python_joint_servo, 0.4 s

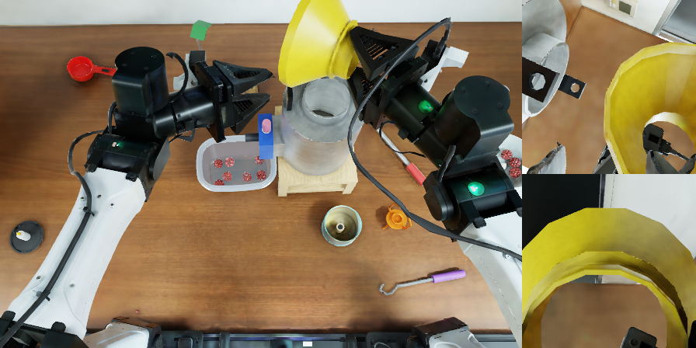R joints 14 70 59 6 -23 86, 386 -87 399, 80 60 -7, -2 -8 -100, 69. L joints -12 81 65 -4 49 -94, 373 40 339, 44 -87 -22, 42 -2 91, 42. Camera 30 33 898, 35 1 -94, 1 -100 -1
right.servo_j([0.243, 1.217, 1.038, 0.107, -0.397, 1.502])
right.gripper.move(0.069)
left.servo_j([-0.218, 1.415, 1.143, -0.075, 0.856, -1.637])
left.gripper.move(0.042)

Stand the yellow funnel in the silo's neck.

right.servo_j([0.242, 1.214, 1.033, 0.111, -0.413, 1.502])
right.gripper.move(0.028)
left.servo_j([-0.255, 1.528, 1.262, -0.132, 0.876, -1.561])
